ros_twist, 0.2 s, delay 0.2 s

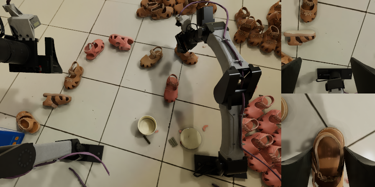R 579 -147 48, 41 48 -78, 74 -68 -3, 53. L 268 356 303, 45 -1 -89, 1 -100 1, 87. Camera 57 0 707, 34 8 -94, 9 -99 -5

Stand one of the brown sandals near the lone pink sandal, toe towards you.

right_twist: {linear: {x: -0.025, y: 0.034, z: 0.233}, angular: {x: 0.10, y: -0.30, z: -0.12}}
right_gripper: {position: 0.047}
left_twist: {linear: {x: 0.000, y: 0.000, z: 0.000}, angular: {x: 0.00, y: 0.00, z: 0.00}}
left_gripper: {position: 0.087}
